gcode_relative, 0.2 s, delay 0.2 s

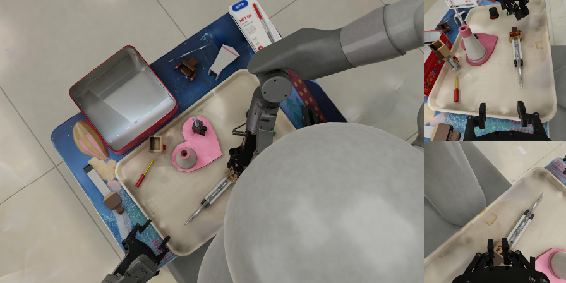R 156 -49 70, -43 53 -73, 63 75 18, 12. L 166 187 61, 30 -80 -52, -95 -23 -19, 48. Camera 107 74 1241, 13 -9 -99, -59 -81 0

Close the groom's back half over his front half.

T1 G91 G1 X-10.5 Y-5.9 Z-0.1 A3.5 B1.4 C-7.4 S11.6
T2 G91 G1 X9.6 Y4.1 Z0.0 A5.7 B-1.9 C-4.9 S48.4
